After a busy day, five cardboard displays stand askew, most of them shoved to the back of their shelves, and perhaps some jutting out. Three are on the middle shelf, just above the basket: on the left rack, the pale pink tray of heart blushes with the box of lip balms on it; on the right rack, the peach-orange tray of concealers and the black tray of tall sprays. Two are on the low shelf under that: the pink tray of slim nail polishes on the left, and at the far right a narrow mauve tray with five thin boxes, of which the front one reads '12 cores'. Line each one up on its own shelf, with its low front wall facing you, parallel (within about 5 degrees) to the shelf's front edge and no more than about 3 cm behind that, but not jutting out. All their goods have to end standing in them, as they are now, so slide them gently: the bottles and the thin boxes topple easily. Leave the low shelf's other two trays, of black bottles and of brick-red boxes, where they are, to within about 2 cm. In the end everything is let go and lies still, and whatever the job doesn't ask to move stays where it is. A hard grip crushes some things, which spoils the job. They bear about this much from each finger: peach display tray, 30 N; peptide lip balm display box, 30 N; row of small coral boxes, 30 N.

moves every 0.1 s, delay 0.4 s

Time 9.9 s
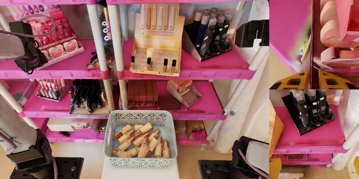C545 R586561362503556583600500497094 L385604396451566557577501564002

L502502501501503499499
L501502501501507499499
L498502502500514499499
L496502504501521499499
L490502506500526500499
L487502507500530501500
L486502510500533501499
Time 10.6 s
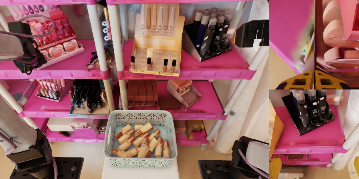C545 R586561362503556583600500497094 L385604396453566559578500562002

L485502513501535502499
L486502517501536502499
L487502518502536502499
L489502518502535502499
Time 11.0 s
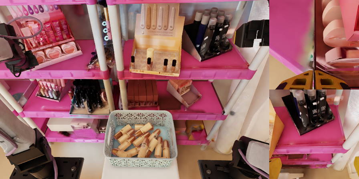C545 R586561362503556583600500497094 L378604395466567566588499547002

L493504517502533502499
L499504514502527502499
L501504513502524503499
L501504511502521503499
